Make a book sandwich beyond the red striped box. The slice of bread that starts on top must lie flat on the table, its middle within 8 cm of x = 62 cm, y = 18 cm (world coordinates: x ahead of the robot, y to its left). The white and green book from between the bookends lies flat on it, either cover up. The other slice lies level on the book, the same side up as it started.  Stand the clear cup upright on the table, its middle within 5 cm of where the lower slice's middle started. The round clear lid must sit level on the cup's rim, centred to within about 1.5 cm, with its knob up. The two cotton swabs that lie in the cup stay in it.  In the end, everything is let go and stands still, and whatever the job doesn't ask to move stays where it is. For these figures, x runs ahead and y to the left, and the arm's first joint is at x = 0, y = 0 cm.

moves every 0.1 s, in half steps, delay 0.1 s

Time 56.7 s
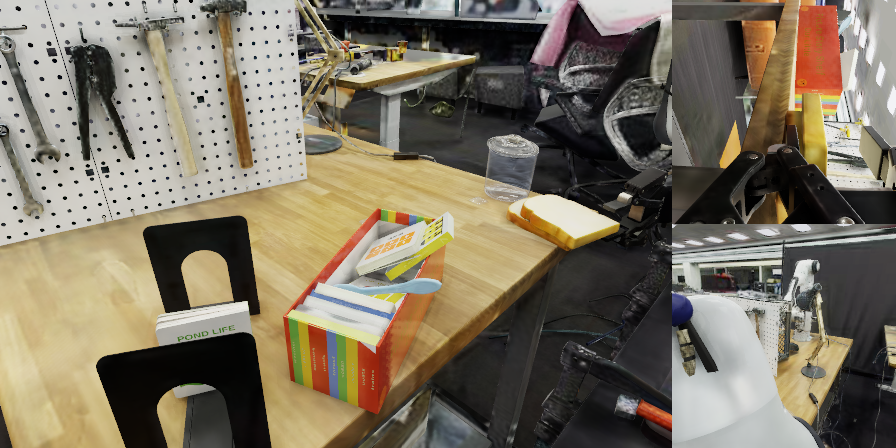C529 R604589403409508459493400497050e628480392

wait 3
R502500499500500500460
R502500499500500500460
R502500499500500500460
R502500499500500500462
R502500499500500500472
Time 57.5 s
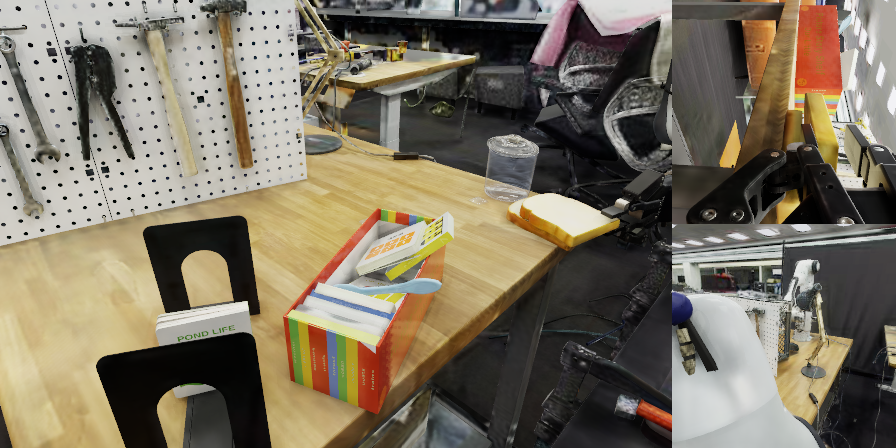C529 R604589403409508459493400497023e628480392

R502500499500500500482
R502500499500500500485
R502500499500500500486
R502500499500500500486
R503478497
R503456497499500498490
R500410494501498496490
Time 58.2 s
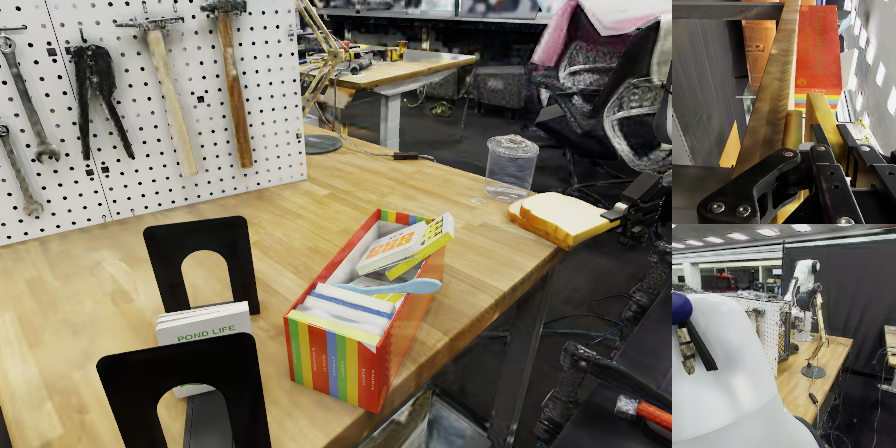C529 R604588403409508459493400497013e628478391

R497368491502494493490
R486334490504482488490
R475312487506472485490
R449310487507466483490
R428316486504464482490
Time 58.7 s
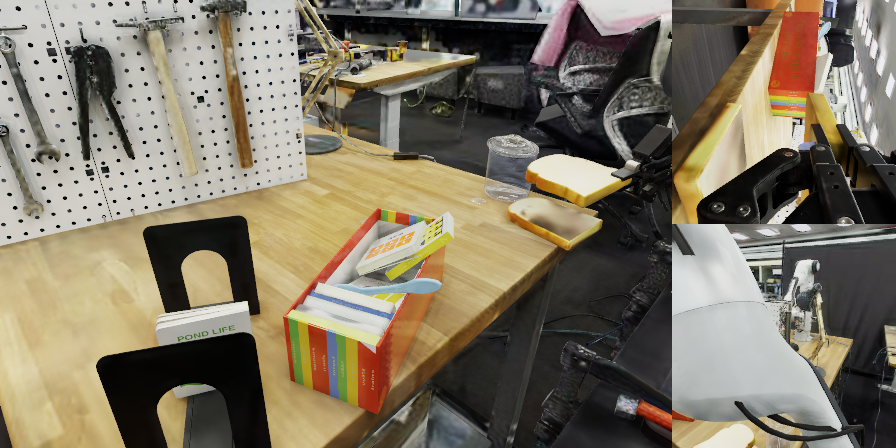C529 R603568404412515455488401491013e622461388

R394354485503466484490
R370392483503468484490
R353444482501470485490
R344482483501472485490
R341504490502474487490
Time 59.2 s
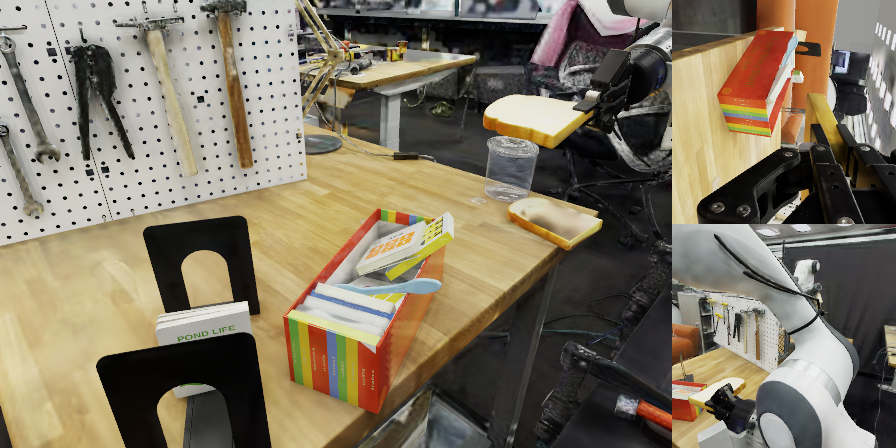C529 R581545404424523439484403483013e606439376

R337512500502476489490
R337512506504478488490
R338508514504478488490
R338506521504478488490
R338508525504476488490
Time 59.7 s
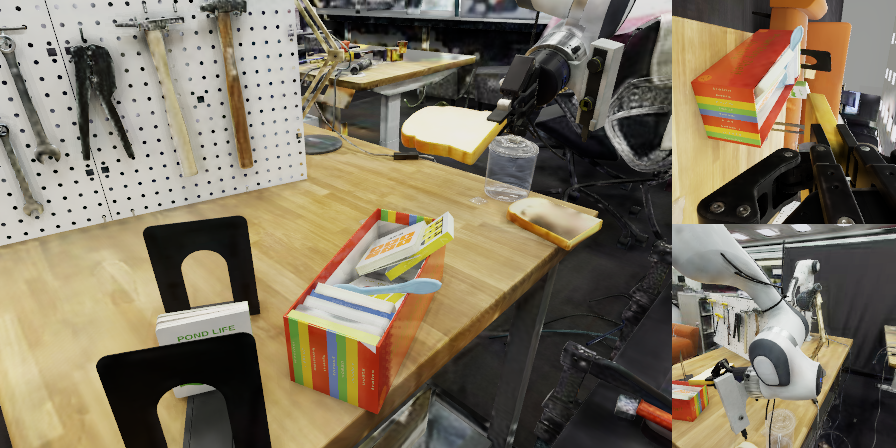C529 R550546401437529428483404476013e593438372

R336514528504476488490
R334522528504476488490
R333538524504476488490
R334548520505476490490
R345576510502480489490
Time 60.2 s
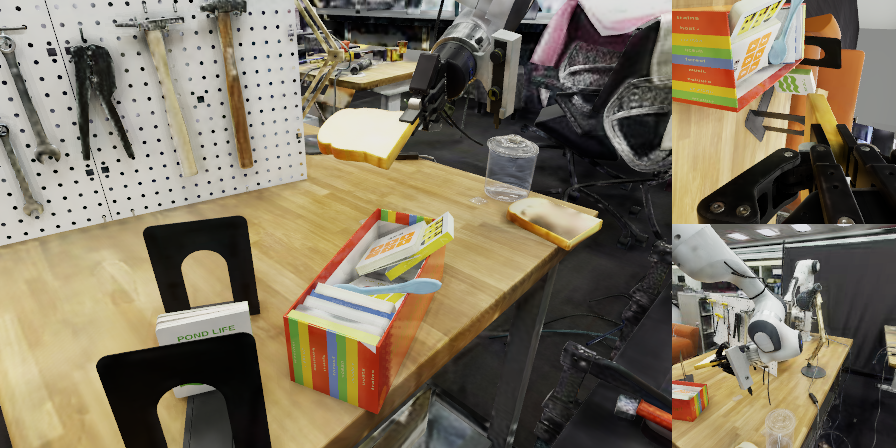C529 R519546402449536422482407468013e581444370

R355600500502484489490
R389628489501492489490
R417646479501496491490
R448640477499498492490
R463626479500500494490
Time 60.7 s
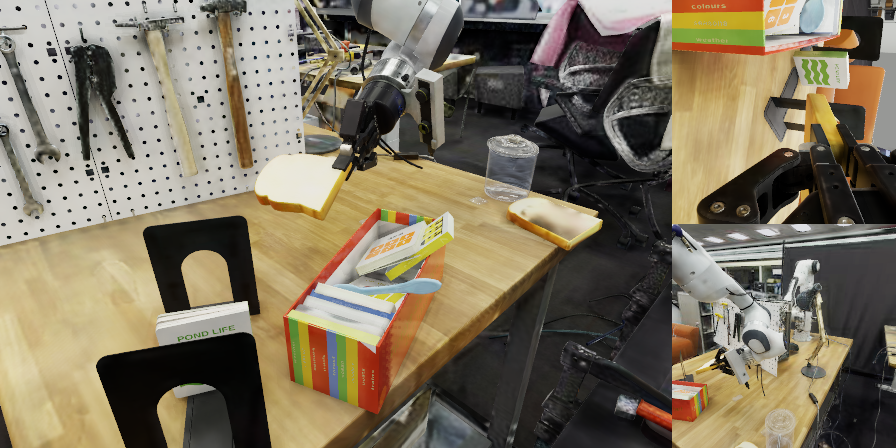C529 R497564397458542420480409463013e570458371

R473598488
R477574495501500497490
R482552502
R483538506
R485532505
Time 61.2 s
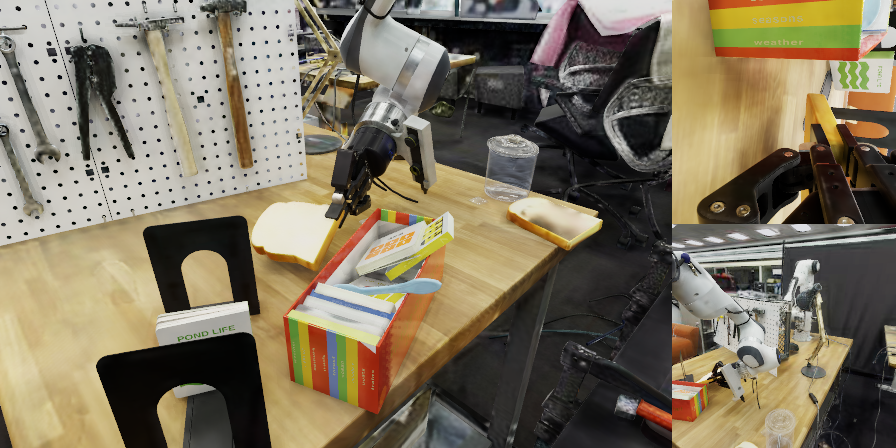C529 R495579393459543420477410463013e566468372

R485532505
R487536504
R487536504
R489532504
R489524504
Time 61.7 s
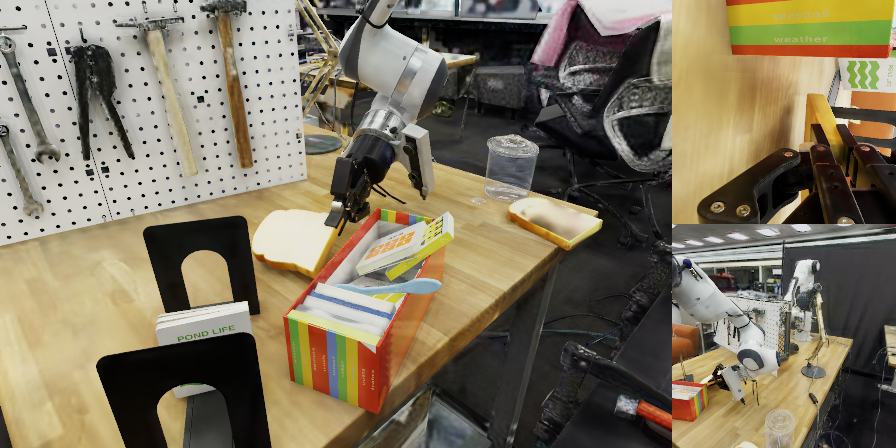C529 R495583393459544420476410463013e565470372

R487518504
R487514506
R487512506
R489512504
R491512503
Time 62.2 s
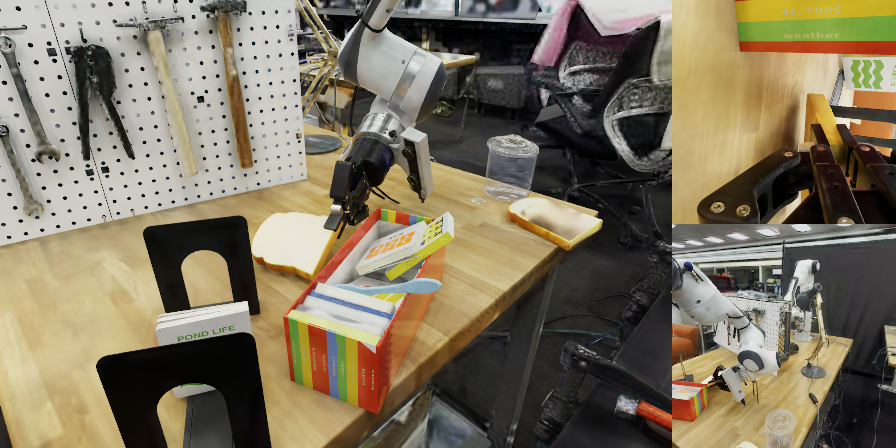C529 R494584394459544420477410463013e565472373

R494510500
R498504501
hold
R502496499
R504494499
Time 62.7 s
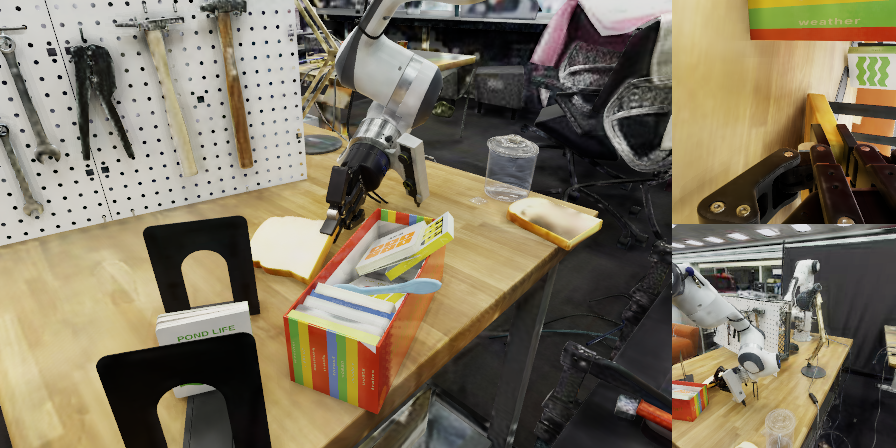C529 R493586394459544420478410462013e565474373

R504496499
R506496498
R504496499
R504496499
R504496499
R502498499
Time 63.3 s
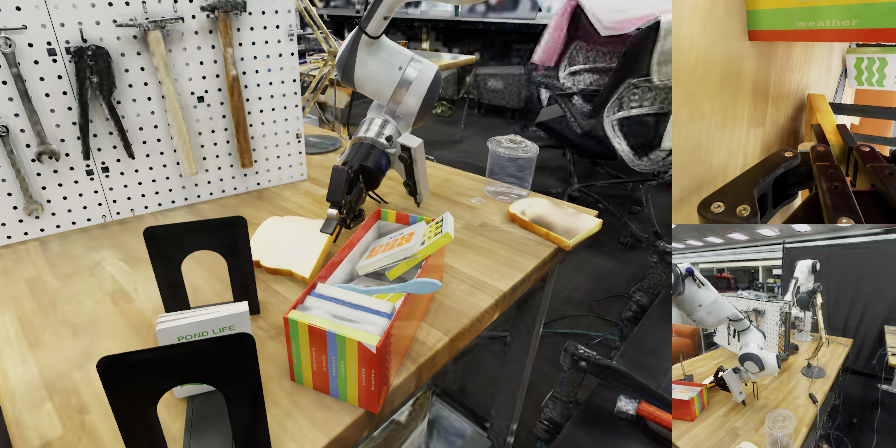C529 R493586394459543420478410463013e565475373

hold
R502498499500500500526
R502498499500500500526
R502498499500500500526
R502498499500500500518
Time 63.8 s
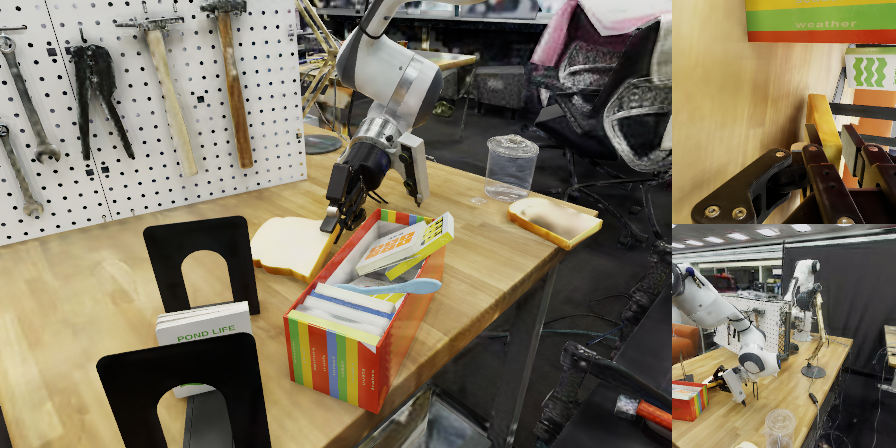C529 R493586394459543420478410463027e565475373

R502498499500500500508
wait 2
R502504499507500496500
R503508501513500494500
R503512501520498491500
R502516499526498489500
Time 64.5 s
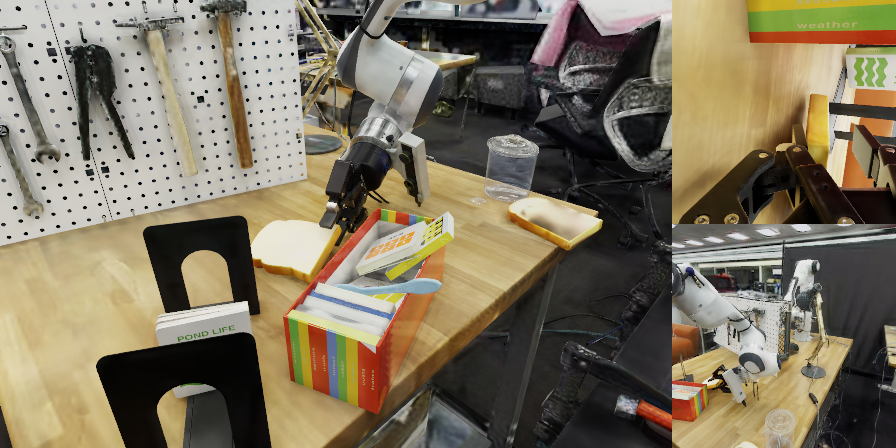C529 R493586395459544420477410462040e564474373

R503516497530498488500
R505516496532496487500
R518512511526496489500
R530508526521496493500
R539502540513496496500
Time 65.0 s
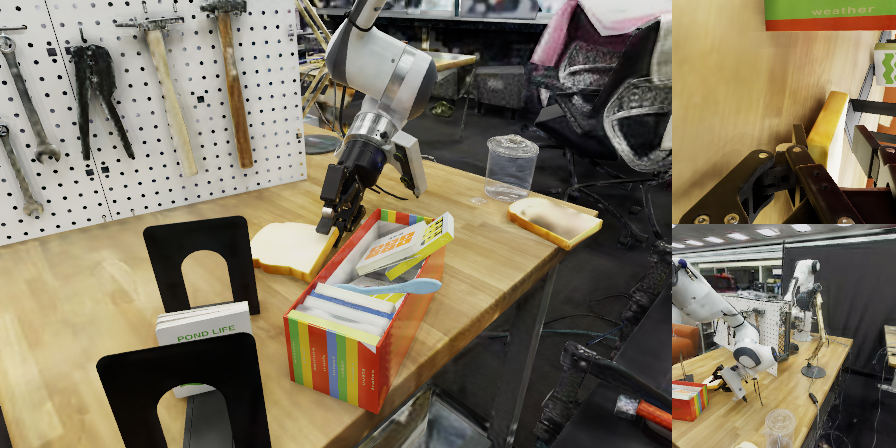C529 R492589396461555426472417452040e562470369

R543500551512496498500
R533468542516490499500
R523436530523484499500
R506390506533474497500
R497358484540468495500
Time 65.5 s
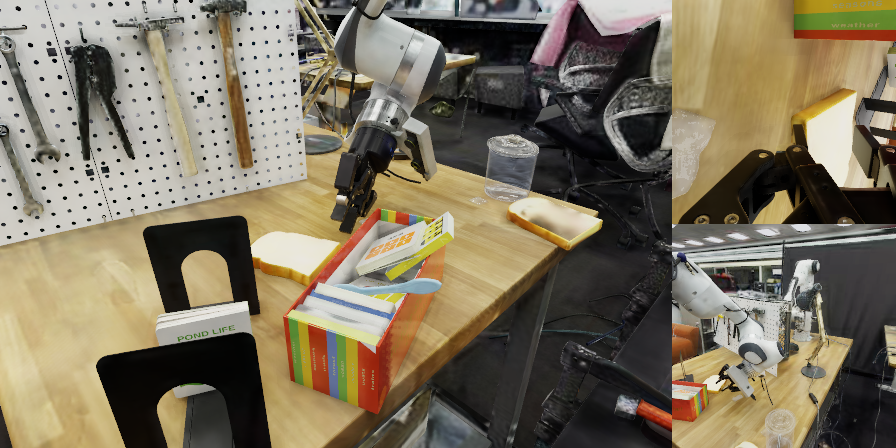C529 R498585404464561430472421446040e563466368

R481352439547464495500
R471360402552464493500
R463386371553464495500
R463408352553466495500
R465428345552466493500
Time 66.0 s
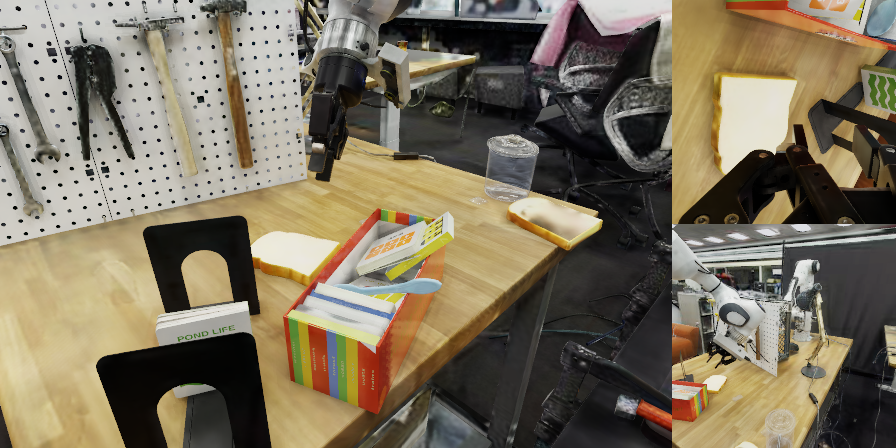C529 R489560394479579442484439423040e561443351

R465436347552468493500
R462446350551470495500
R458450356551470495500
R454462357552470497500
R451470360552470497500
